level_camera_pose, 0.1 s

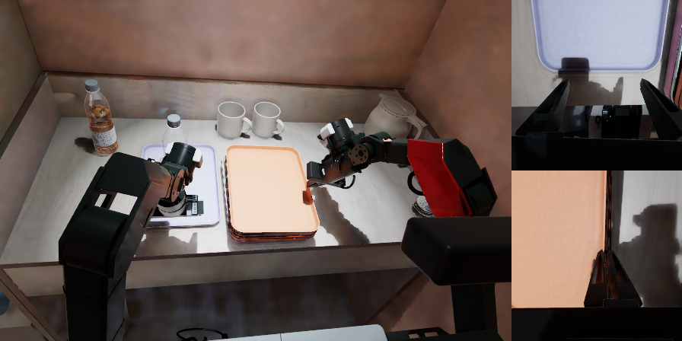R 240 629 592, -30 89 34, 95 28 10, 2. L -95 639 462, -6 91 42, 99 0 14, 89. Camera 719, 10 71 70, 99 -14 0
R560657398470589534595528510002 L476660366494591542599500514089

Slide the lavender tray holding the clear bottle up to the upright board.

R560657398470589534595528510000 L477662364495592540599500514090
